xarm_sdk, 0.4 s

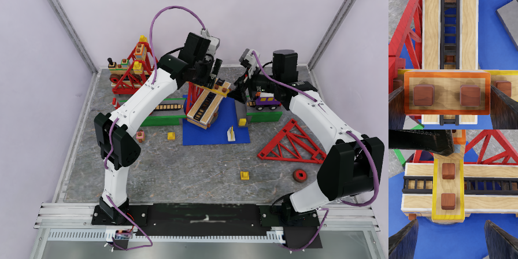R 400 -111 242, 44 82 -36, 88 -48 -2, 55. L 450 -12 242, 66 -36 -65, -47 -88 1, 63. Camera -110 4 850, 49 3 -87, 1 -100 -3
right.set_servo_cartesian([400.3, -111.1, 241.8, -177.6, -68.9, 59.0])
right.set_gripper_position(546)
left.set_servo_cartesian([449.5, -11.6, 241.8, 179.3, -49.2, -27.8])
left.set_gripper_position(623)

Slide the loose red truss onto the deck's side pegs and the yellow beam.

right.set_servo_cartesian([399.6, -110.7, 245.0, -178.4, -69.4, 60.0])
right.set_gripper_position(550)
left.set_servo_cartesian([449.4, -9.9, 240.9, 180.2, -49.0, -28.2])
left.set_gripper_position(492)
